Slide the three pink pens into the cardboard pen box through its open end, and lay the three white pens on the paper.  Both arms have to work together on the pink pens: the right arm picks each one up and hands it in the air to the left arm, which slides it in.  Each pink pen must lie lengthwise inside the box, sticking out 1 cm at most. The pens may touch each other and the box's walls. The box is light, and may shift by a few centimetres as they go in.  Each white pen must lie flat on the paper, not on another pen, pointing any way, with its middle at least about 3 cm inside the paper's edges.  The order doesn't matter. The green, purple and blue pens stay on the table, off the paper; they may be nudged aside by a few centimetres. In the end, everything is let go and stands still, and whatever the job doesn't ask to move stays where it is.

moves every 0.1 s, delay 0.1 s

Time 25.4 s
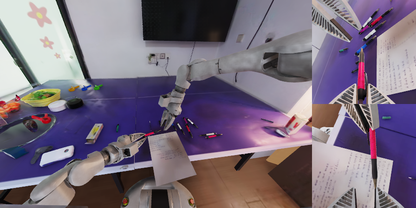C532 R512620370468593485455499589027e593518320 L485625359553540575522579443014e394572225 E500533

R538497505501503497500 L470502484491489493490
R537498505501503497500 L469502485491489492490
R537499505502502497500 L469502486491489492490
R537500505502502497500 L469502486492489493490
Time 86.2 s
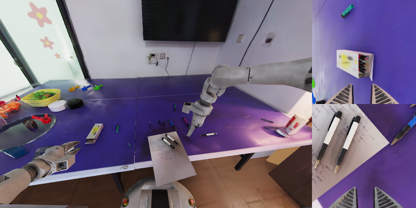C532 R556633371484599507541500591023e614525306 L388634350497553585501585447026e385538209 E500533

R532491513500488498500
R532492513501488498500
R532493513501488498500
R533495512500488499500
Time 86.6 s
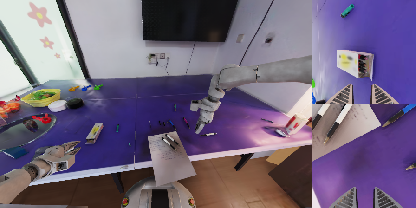C532 R570631375487599504525500597023e617521304 L388634350497553585501585447026e385538209 E500533

R533496512500488498500
R534498511500488498500
R534499510500488498500e503505496
R534500509500488498500
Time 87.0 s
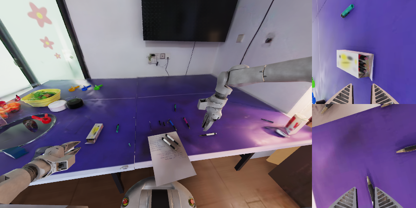C532 R584630380489599502508499600023e618520302 L388634350497553585501585447026e385538209 E500533

R529503506500490498500
R521504504500493498500
R517504503500494498500
R516504502499494499500
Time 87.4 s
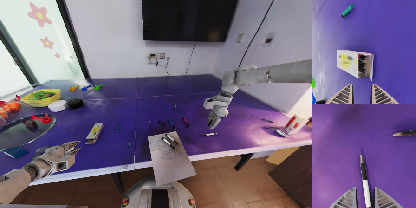C532 R594630383492600501496498600023e619522301 L388634350497553585501585447026e385538209 E500533

R514503501499494499500
R512503501500495499500
R509503501500496499500e498494502
R507503500e497493503
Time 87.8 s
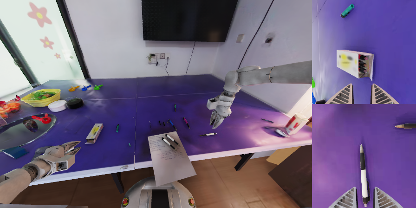C532 R599631383493600500489499599023e618523302 L388634350497553585501585447026e385538209 E500533

R503496506501497499500
R504498504
R506500502500498499500
R507501500500497499500
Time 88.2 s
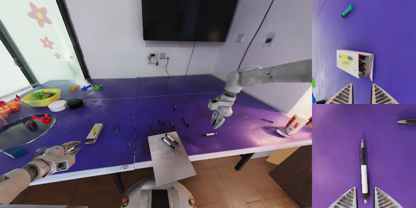C532 R601631385493600500487499599023e618521302 L388634350497553585501585447026e385538209 E500533

R505502499
R503502498e498495502
R502502498e498495502
R498497504
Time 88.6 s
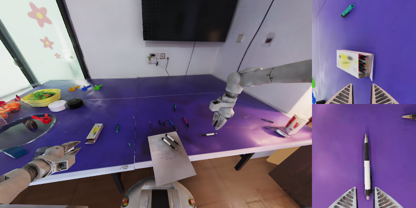C532 R603632384494600499485500599023e618521302 L388634350497553585501585447026e385538209 E500533

R498498502
hold
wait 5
R496505499
R493510499
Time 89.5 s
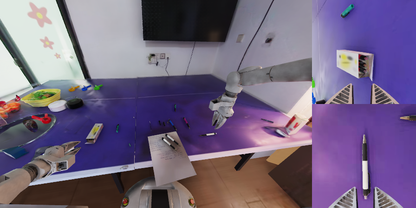C532 R603632385494600500484499599023e617520303 L388634350497553585501585447026e385538209 E500533

R487520497499499500500
R482529495499498500500
R483531494
R486530494
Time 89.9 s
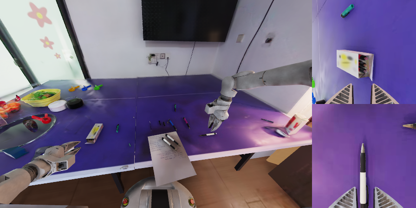C532 R597639384494600500482499598023e616523305 L388634350497553585501585447026e385538209 E500533

R492525496
R497521497
R501515498
R500511498
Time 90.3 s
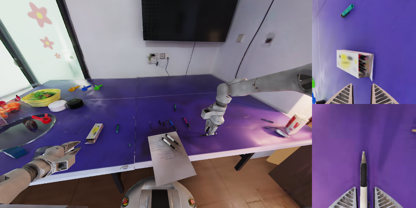C532 R594648384494600500482499598023e614527306 L388634350497553585501585447026e385538209 E500533

R500507499
R500505499
R500503499500499500476
R500502499500499500476
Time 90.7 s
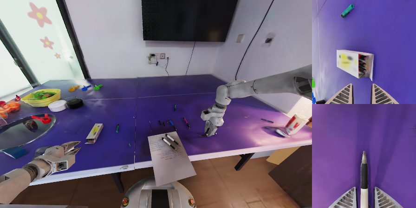C532 R594650384494600500482499598016e613528306 L388634350497553585501585447026e385538209 E500533

R501501499500500500492
R501501498500500499492
R501501499500500499492
R502501499
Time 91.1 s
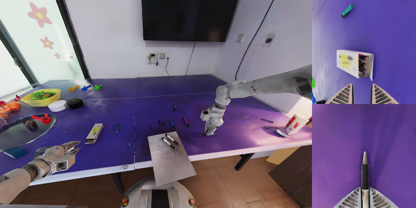C532 R593650383494600500481499598009e613528306 L388634350497553585501585447026e385538209 E500533

R503501499
R503495499
R503490499
R503479499
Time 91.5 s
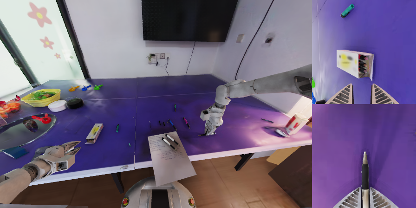C532 R593649383494600500481499598009e614527306 L388634350497553585501585447026e385538209 E500533

R503471499
R504473501
R504480501
R504491500
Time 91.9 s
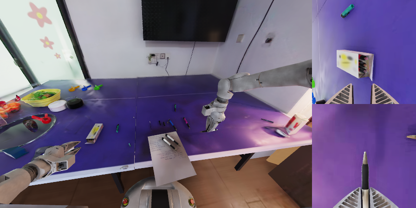C532 R593639383494600500481499598009e615522305 L388634350497553585501585447026e385538209 E500533

R504497500
R504500499
R504501499
R504501499
R503501499
R503501499
R504501499
R504501499
R503501499
R503501499
R504501499
R504501499
R498501497499503500492
R492501495499505500492
